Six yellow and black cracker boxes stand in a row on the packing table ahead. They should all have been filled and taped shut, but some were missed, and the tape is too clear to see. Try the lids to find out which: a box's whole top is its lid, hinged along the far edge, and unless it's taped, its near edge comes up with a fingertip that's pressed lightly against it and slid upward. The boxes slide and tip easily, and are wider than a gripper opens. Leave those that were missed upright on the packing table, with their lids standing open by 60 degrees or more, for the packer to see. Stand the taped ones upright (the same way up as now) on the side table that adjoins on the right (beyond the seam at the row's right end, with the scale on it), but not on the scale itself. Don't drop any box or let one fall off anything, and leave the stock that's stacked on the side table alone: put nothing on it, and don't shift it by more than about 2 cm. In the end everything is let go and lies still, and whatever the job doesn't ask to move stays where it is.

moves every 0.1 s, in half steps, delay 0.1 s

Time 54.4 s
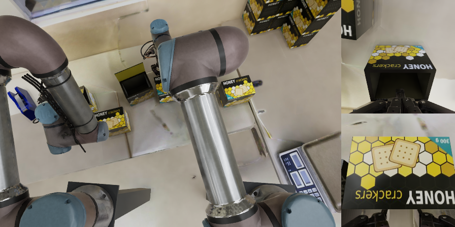C573 R485770379506597477403500475044 L372748339481587546408500461000

R509500455 L495482513
R509500452 L494482514
R509500452 L494482514
R509500452 L493482515
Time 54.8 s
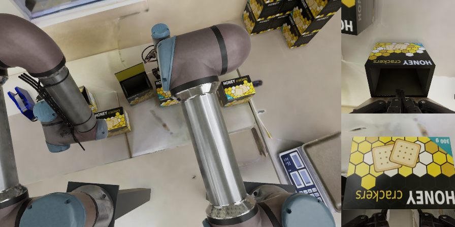C573 R486770374506597477403500475044 L371746341481587546408500461000

R509500452 L494482517
R509500452 L494484517
R509500452 L494484517
R509500452 L493484518
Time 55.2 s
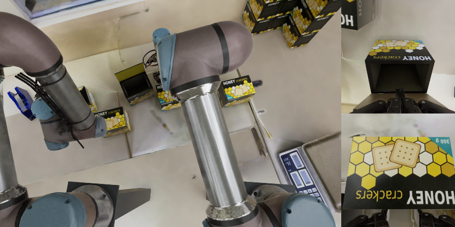C573 R488770368506597477403500475044 L370745342481587546408500461000

R511500451 L493484518
R511500451 L493484518
R511500454 L494486517
R511500454 L493486518
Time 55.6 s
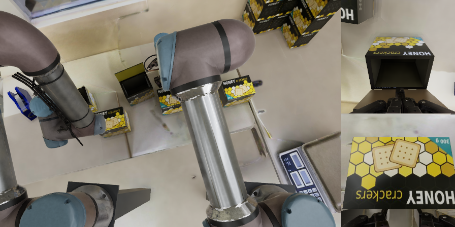C573 R489770362506597477403500475044 L369743344481587546408500461000

R511500454 L493486518
R509500452 L493486518
R509500452 L493488518
R508496459 L494488520
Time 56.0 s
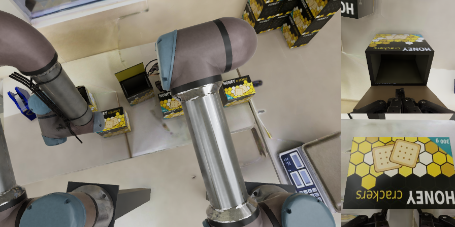C573 R491770357506597477403500475044 L369742346481587546408500461000

R506494466 L492488521
R502486484 L492490521
R499478501 L492490521
R495470513507500502500 L491490520
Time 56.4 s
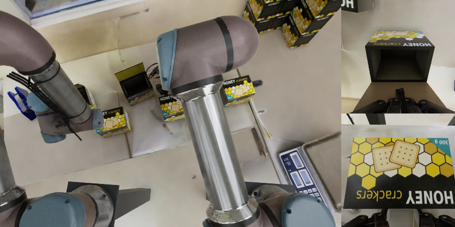C573 R492769353506597477403500475044 L368741348481587546408500461000

R494464517514500503500 L491490520
R495460515527500505500 L491490520
R495458513537500509500 L492490521
R497466508532500508500 L494492517
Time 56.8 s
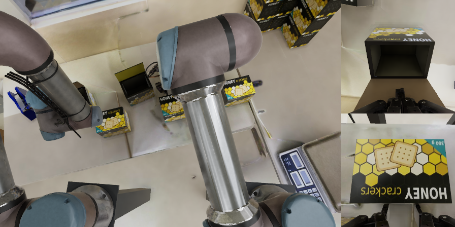C573 R491765355505598482403500475044 L367740350481587546408500461000

R497468506535500508460 L494492517
R497468506535500508460 L494492514
R498470504535500508460 L495492513
R498464504541500511490 L497484508
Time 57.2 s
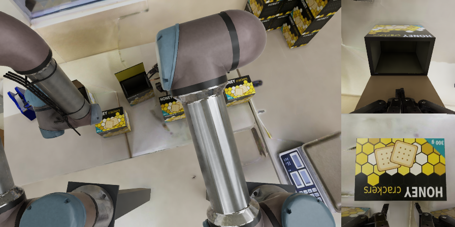C573 R491761356501600496403500475037 L366740352481587546408500461000

R498460504548500512470 L500476503
R498456504552500514486 L503468494
R498452504556500515500 L506464486
R497450503559500515500 L509462480
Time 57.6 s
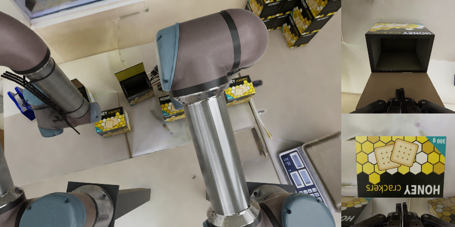C573 R491757356496599515403500475002 L366738352481587546408500461000

R499450501559500515500 L512460478
R500464497544500511500 L510468482
R500476497531500506500 L507476487
R500486497517500503500 L504484493
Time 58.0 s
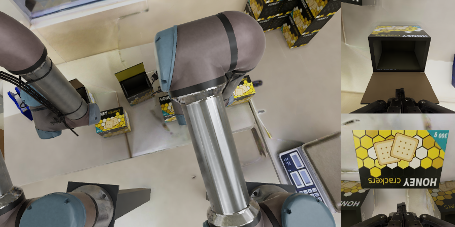C573 R490751357491593536403500475000 L367734350481587546408500461000

R500496497510500502500 L503490497
R499500496 L500494500
R500502494 L500496500
R500504494
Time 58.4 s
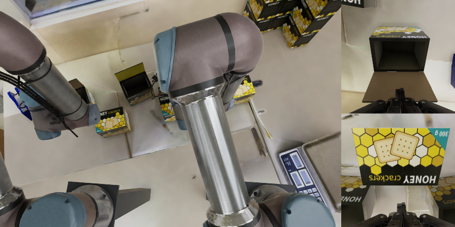C573 R490749357489590543403500475000 L367732349481587546408500461000

R500504497
hold
hold
hold
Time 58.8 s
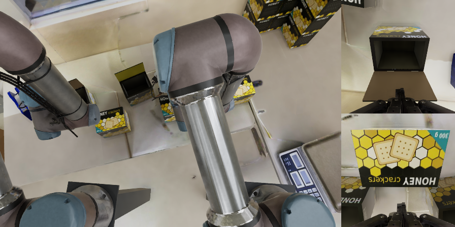C573 R490750357489589543403500475000 L367732349481587546408500461000

hold
hold
hold
hold
hold
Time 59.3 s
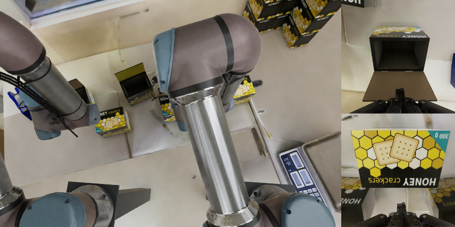C573 R490750357489590543403500475000 L367732349481586546408500461000

hold
R507500504497500500500
R528504512493498501500
R562512527484498501500
R601518539477496505500
R642524550470494509500
